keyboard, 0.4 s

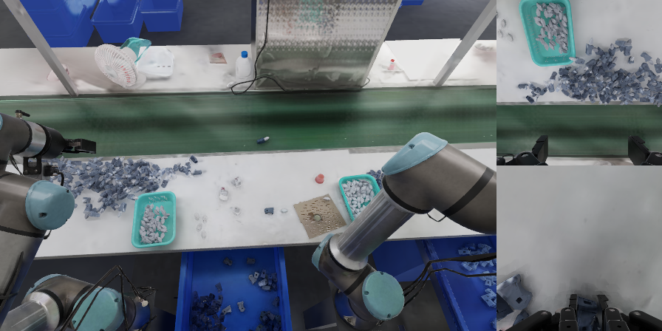R 629 1030 538, 0 100 0, 43 0 -90, 25. L -467 618 450, -1 88 48, -100 1 -4, 87. Camera 1047, 1 84 55, 100 -1 0

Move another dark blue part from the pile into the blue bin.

R> a2 r75 s1 x25
